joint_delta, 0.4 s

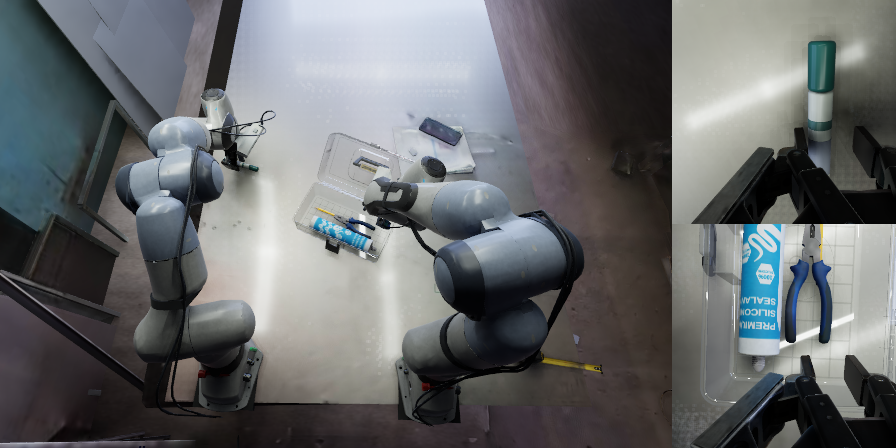R joints 11 -4 6 -153 31 154 98, 424 -144 120, 8 26 -96, 94 -33 -1, 31. L joints 15 44 -8 -92 8 136 -70, 682 380 22, -1 -2 -100, -96 28 0, 42. Camera -169 -17 1214, 46 1 -89, 5 -100 1

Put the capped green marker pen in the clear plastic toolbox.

R396392423415360433403501 L492519506525505495500499
